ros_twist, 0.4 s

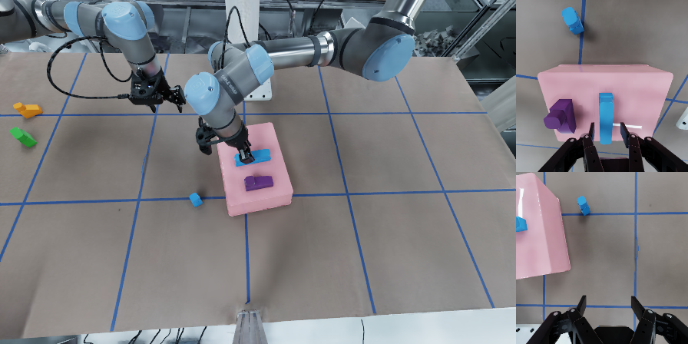R 329 -274 172, 0 0 -100, -1 -100 0, 87. L 498 8 161, -6 33 -94, -98 -17 0, 54. Camera 861 -12 789, -42 6 -91, 5 100 5

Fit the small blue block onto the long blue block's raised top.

right_twist: {linear: {x: 0.000, y: 0.000, z: 0.000}, angular: {x: 0.00, y: 0.00, z: 0.00}}
right_gripper: {position: 0.087}
left_twist: {linear: {x: -0.001, y: 0.000, z: 0.000}, angular: {x: 0.00, y: 0.00, z: 0.00}}
left_gripper: {position: 0.054}
